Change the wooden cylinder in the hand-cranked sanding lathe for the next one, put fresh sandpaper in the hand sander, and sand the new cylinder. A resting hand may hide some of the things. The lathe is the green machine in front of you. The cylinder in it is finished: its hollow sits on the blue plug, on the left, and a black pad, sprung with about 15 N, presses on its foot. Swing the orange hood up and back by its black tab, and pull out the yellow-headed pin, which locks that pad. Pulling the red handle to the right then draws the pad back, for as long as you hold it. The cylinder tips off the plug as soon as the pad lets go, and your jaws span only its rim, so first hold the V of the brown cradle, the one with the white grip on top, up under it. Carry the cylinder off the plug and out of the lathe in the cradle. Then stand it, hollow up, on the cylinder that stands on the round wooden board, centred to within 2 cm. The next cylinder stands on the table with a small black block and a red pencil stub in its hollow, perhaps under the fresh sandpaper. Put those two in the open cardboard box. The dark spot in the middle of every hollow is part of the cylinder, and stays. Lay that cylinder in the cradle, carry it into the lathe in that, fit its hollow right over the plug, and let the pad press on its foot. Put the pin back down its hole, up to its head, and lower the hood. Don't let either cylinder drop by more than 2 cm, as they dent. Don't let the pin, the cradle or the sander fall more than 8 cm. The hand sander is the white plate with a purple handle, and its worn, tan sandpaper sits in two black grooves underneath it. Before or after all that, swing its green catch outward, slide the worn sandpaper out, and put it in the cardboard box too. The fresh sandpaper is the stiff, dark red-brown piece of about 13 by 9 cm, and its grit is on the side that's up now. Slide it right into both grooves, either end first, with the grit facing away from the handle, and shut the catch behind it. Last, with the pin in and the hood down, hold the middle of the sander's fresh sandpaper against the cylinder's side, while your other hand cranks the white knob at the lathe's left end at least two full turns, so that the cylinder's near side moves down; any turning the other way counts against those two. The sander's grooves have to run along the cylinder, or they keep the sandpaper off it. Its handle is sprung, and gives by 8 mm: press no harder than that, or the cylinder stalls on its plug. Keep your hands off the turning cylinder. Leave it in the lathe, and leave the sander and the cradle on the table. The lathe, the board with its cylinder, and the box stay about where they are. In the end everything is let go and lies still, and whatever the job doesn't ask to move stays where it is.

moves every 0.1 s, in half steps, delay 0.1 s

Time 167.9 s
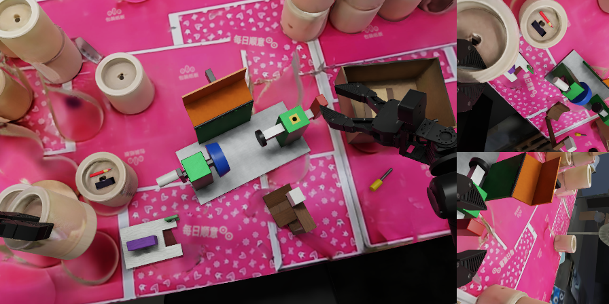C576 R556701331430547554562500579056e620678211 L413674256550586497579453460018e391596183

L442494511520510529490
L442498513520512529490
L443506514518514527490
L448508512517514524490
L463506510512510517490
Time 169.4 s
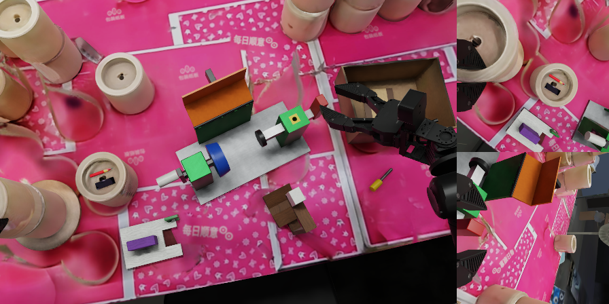C576 R556701331430547554562500579056e620678211 L389681260516598514578496438017e391599172

L486496507505502505490
L488492506503502505490
L493492504
L495490505
L496490507
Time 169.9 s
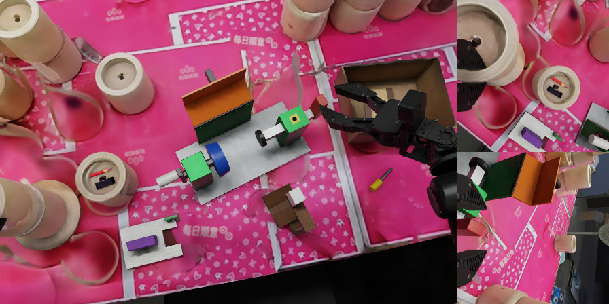C576 R556701331430547554562500579056e620678211 L388682260514598515578498437017e391599172

L496490507
L495492505
L495492505
L497492505
L497490505
L494490507
L494490507
L494492507
L494494507
L494496507
L494500507
L494502507501500504490
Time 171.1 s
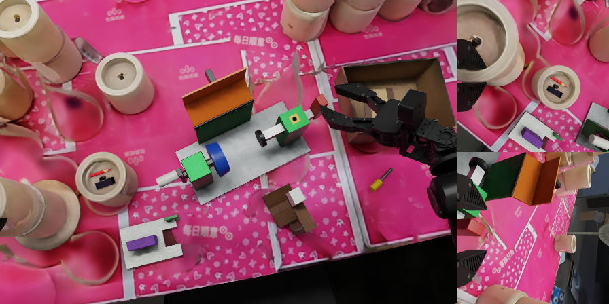C576 R556701331430547554562500579056e620678211 L388683260514598515577499437017e391599172

L494504507
L496500507
L496500507
L496502507501500504490
L496504507
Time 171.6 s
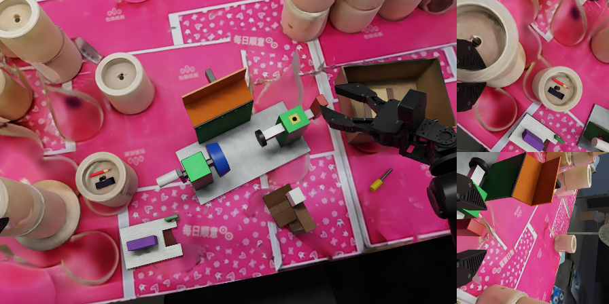C576 R556701331430547554562500579056e620678211 L388685260512598514578499437017e391600173

L496500507
L496500509501500504490
L494502509
L498502508
L496500507
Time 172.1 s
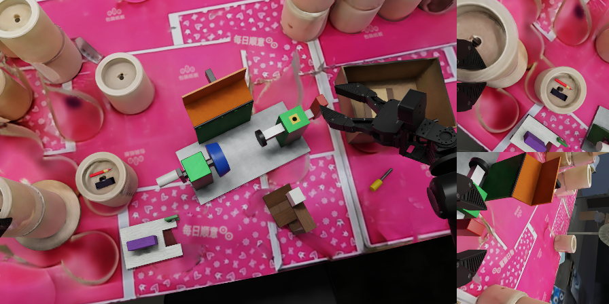C576 R556701331430547554562500579056e620678211 L388688261511599513578499437017e390602174

L494502507501500504490
L494504507
L496500509
L498498508
L497500505
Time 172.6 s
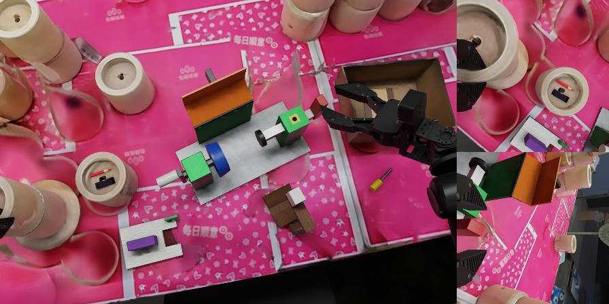C576 R556701331430547554562500579056e620678211 L388689261510599512578500437017e390603175

L497502505
L500500500500500500490
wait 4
L500500500500500500517
L500500500500500500517
L500500502500500500515
L500500502500500500507
hold
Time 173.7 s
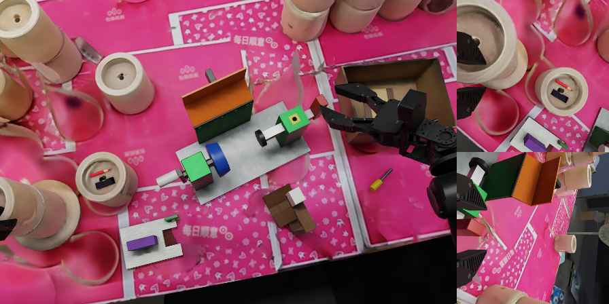C576 R556701331430547554562500579056e620678211 L388689261510599512578500437032e390603175

hold
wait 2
L499490498
L498480500
L498464500
L498452501
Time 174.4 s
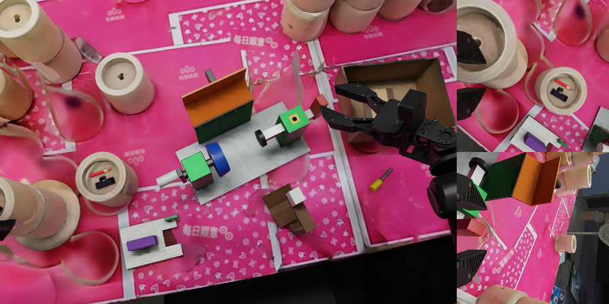C576 R556701331430547554562500579056e620678211 L388686261511599512578499437033e390602175

L497456503
L500468502
L500484500
L500492502
hold
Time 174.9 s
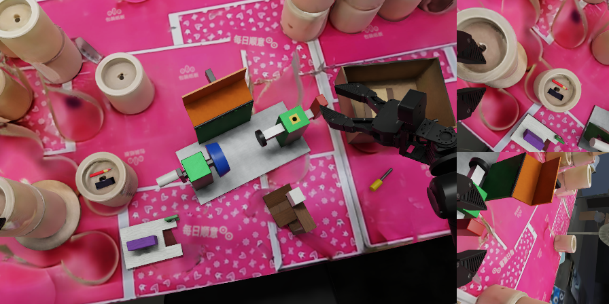C576 R556701331430547554562500579056e620678211 L388680261510599512578500437033e391599174

hold
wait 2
L499498504502502499500e499504496
L504496517510508494500e496520493
L510496535518514486500e490544489
L518496547523522481500e487566493
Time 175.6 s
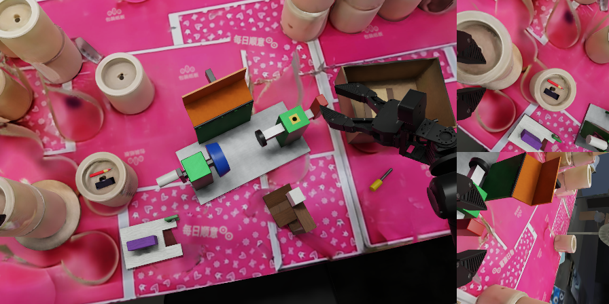C576 R556701331430547554562500579056e620678211 L389678265516597518574501432033e390604174

L524496555527530480500e486580499
L536496556527536482500e489586512
L543498553524542483500e492586525
L550502551523546489500e495580538
L549506544520544494500e500568545
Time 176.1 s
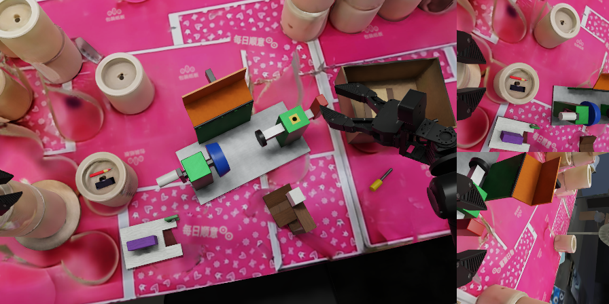C576 R556701331430547554562500579056e620678211 L398678278538588528546509412033e388622177

L548506534515540497500e504554546
L537504527510532500500e505538542
L523502518506520501500e503520530
L510500509502508500500e501508513
hold
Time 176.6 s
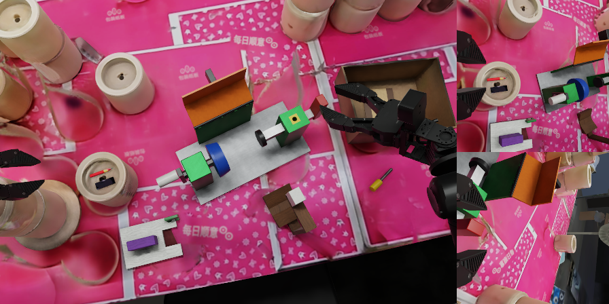C576 R556701331430547554562500579056e620678211 L406679283544586525524515404033e388632185

hold
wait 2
L503506505500502500500e501506506
L513524513502510499500e503518521
L531550526502520499500e510534543
L549574536500532500500e517544570
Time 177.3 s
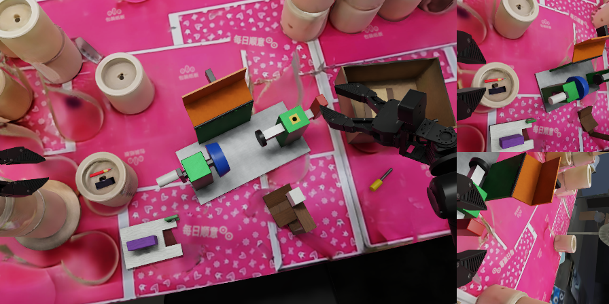C576 R556701331430547554562500579056e620678211 L409684286546586523517517403033e390636191

L569588541500542502500e526544590
L577594540500550508500e535536605
L580592535498558516500e545524613
L573582529496564524500e554510619
L556564523498564528500e560494613
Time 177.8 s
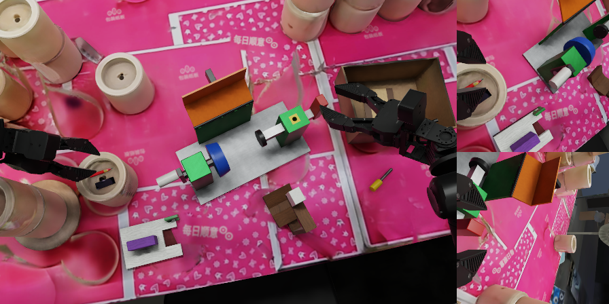C576 R556701331430547554562500579056e620678211 L428708295542591499468514406033e399643215

L532546520497558532500e557482598
L510530517497550532500e553476582
L499514514498540526500e544478559
L492506508500522518500e525484533
L495500503500508508500e508492510
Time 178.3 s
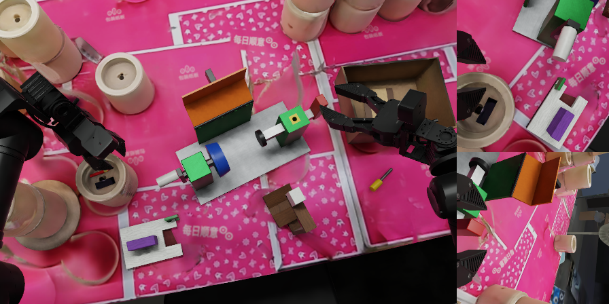C576 R556701331430547554562500579056e620678211 L432715298517597486433501426033e411640234

hold
hold
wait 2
L500508500
L498518500
L499528498
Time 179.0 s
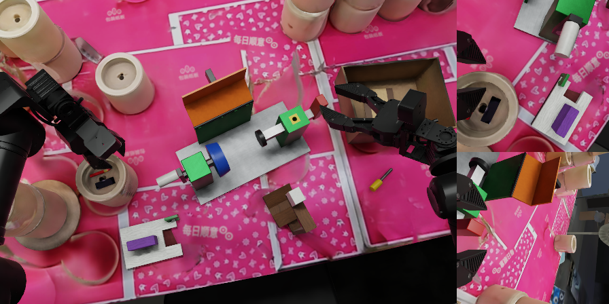C576 R556701331430547554562500579056e620678211 L432716298515598486431500428033e412640235

L499532496
L500528498
L499522498
L499518498
L499514498e503494505
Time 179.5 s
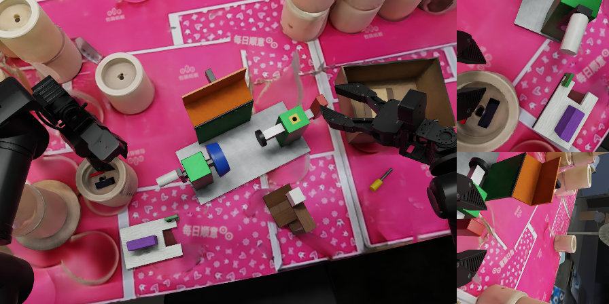C576 R556701331430547554562500579056e620678211 L431722298514598486431500428033e414641236

L500512498e503492507
L496510499
L498512500
L500512500
L500510498
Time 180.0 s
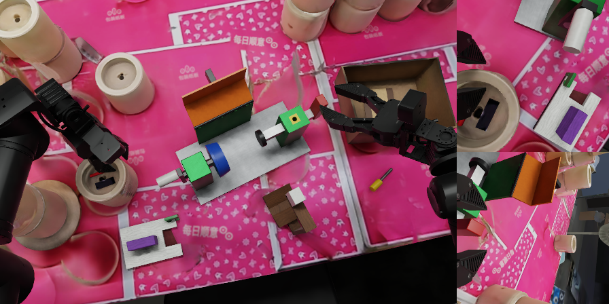C576 R556701331430547554562500579056e620678211 L431724298514598486431500428033e414641237

L500506498
L500504500
L500504500500500498467
L500504500500500498467
L500502498500498500476
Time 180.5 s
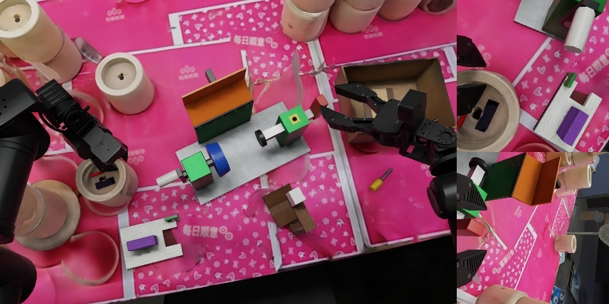C576 R556701331430547554562500579056e620678211 L432725298515598486431500428018e415641237

L500502498500498500482
L499502498500500500482
L499502498498500500482
hold
hold
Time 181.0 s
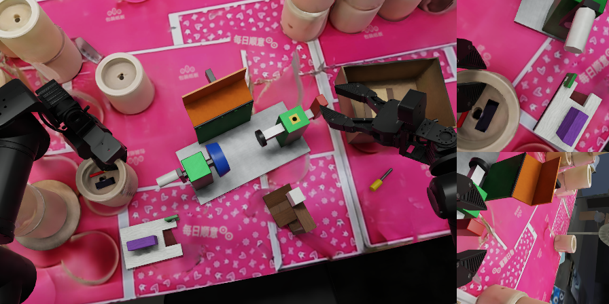C576 R556701331430547554562500579056e620678211 L432725298515598486431500428019e415641237

hold
hold
L500494498
L500484498
L501462496
L504440499
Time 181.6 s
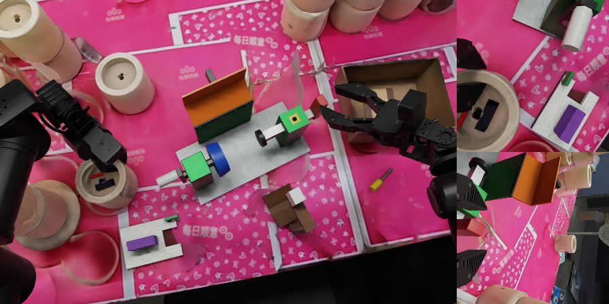C576 R556701331430547554562500579056e620678211 L431723296515598483431498427019e412640235

L514430491504494499490
L523428479504492499490
L532432460504490499490
L542432452504488499490e447458438
L545434447504488499490e452456440
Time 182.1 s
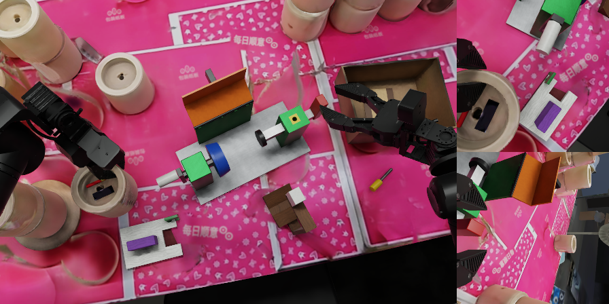C576 R556701331430547554562500579056e620678211 L437708288516598486439499421019e401635224

L541434446504488501490
L544440444502486499490
L547440447502486499490
L550444454504484499490
L551446458504486501490
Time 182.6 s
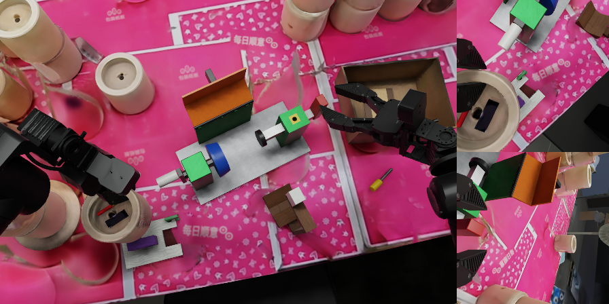C576 R556701331430547554562500579056e620678211 L446697275518598488450498413019e394628212

L557460466502488500490
L558470472502488499490
L562484480504488499490e502484509
L565494484504490501490e507486522
L568508491502492500490
